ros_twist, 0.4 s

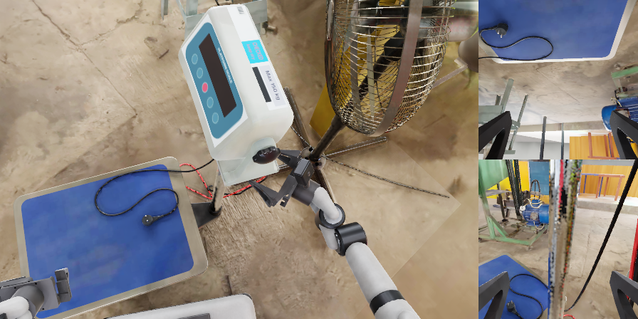R 433 -263 606, 65 76 -3, 76 -65 3, 89. L 279 253 507, 56 -2 -83, -3 100 -5, 89. Camera 111 -87 1440, 38 -14 -91, -17 -98 8

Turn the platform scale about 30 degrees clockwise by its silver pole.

right_twist: {linear: {x: 0.008, y: 0.001, z: 0.001}, angular: {x: 0.01, y: -0.02, z: 0.00}}
right_gripper: {position: 0.089}
left_twist: {linear: {x: 0.000, y: 0.000, z: 0.000}, angular: {x: 0.00, y: 0.00, z: 0.00}}
left_gripper: {position: 0.089}
